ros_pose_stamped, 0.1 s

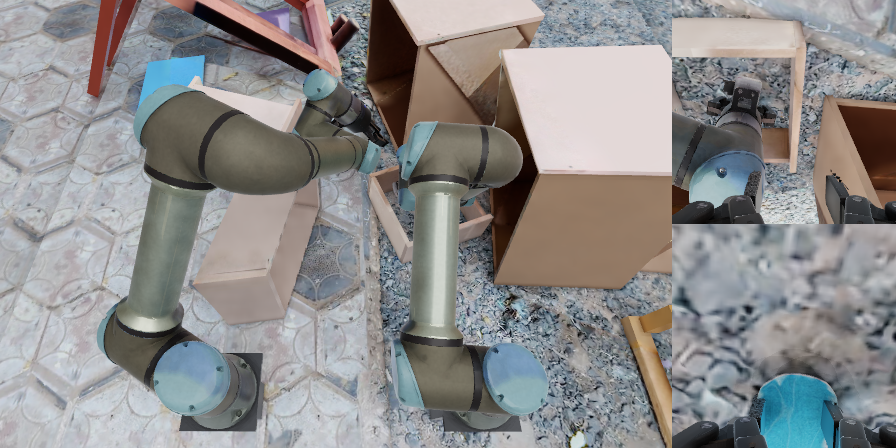R 667 -302 -1, 4 -37 -93, 99 11 0, 42. L 693 -101 326, 21 -56 -80, 93 36 0, 49. Camera -98 28 1207, 49 0 -87, 0 -100 0
right_pose: {position: {x: 0.6665, y: -0.3016, z: -0.0012}, orientation: {x: 0.655, y: 0.732, z: -0.126, w: 0.140}}
right_gripper: {position: 0.0416}
left_pose: {position: {x: 0.6926, y: -0.1011, z: 0.3255}, orientation: {x: 0.538, y: 0.780, z: -0.181, w: 0.262}}
left_gripper: {position: 0.0487}

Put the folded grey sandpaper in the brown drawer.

right_pose: {position: {x: 0.6666, y: -0.3016, z: -0.0066}, orientation: {x: 0.655, y: 0.732, z: -0.126, w: 0.140}}
right_gripper: {position: 0.0747}
left_pose: {position: {x: 0.6921, y: -0.1017, z: 0.3230}, orientation: {x: 0.538, y: 0.781, z: -0.180, w: 0.262}}
left_gripper: {position: 0.0486}
